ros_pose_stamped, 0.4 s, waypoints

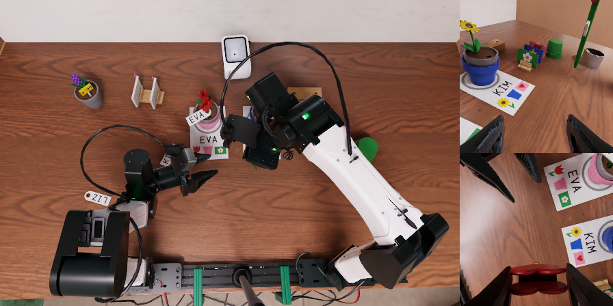R 270 -19 249, 8 33 -94, 96 -27 -1, 40. L 273 77 138, 32 -93 -17, -92 -35 18, 48. Camera 32 51 926, 33 -3 -94, -2 -100 3
right_pose: {position: {x: 0.2703, y: -0.0190, z: 0.2486}, orientation: {x: -0.785, y: -0.596, z: -0.133, w: 0.107}}
right_gripper: {position: 0.0400}
left_pose: {position: {x: 0.2731, y: 0.0766, z: 0.1381}, orientation: {x: 0.660, y: -0.387, z: 0.486, w: 0.421}}
left_gripper: {position: 0.0475}

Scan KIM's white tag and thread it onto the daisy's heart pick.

right_pose: {position: {x: 0.2702, y: -0.0190, z: 0.2476}, orientation: {x: -0.785, y: -0.596, z: -0.131, w: 0.107}}
right_gripper: {position: 0.0000}
left_pose: {position: {x: 0.3033, y: 0.1865, z: 0.0999}, orientation: {x: 0.798, y: -0.260, z: 0.501, w: 0.210}}
left_gripper: {position: 0.0485}
